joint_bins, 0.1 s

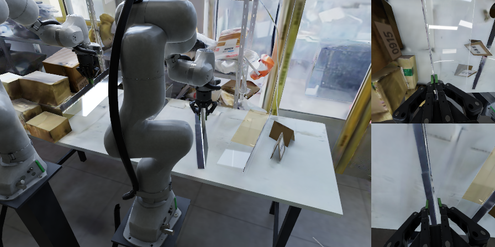R joints 22 9 -27 -137 7 145 -25, 500 -345 101, 0 0 -100, 29 -96 0, 28. L joints -33 0 33 -130 1 130 -5, 519 306 200, 0 1 -100, 10 -100 -1, 6. Camera -494 -577 775, 78 25 -57, 31 -95 0

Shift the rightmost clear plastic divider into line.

128 128 128 128 128 127 128 0 127 128 126 128 124 128 128 0
